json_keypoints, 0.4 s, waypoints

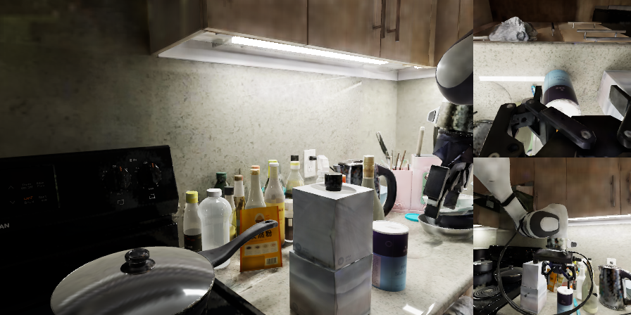R 388 -179 198, 17 1 -99, -4 100 1, 88. Camera 140 489 396, 81 -57 -13, -58 -82 -3
{"arm": {"points": [367.8, -180.9, 315.9, 389.6, -233.4, 197.1, 385.7, -125.1, 198.0]}}

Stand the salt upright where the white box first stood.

{"arm": {"points": [363.9, -183.8, 319.8, 387.3, -237.1, 201.6, 381.9, -128.8, 201.5]}}
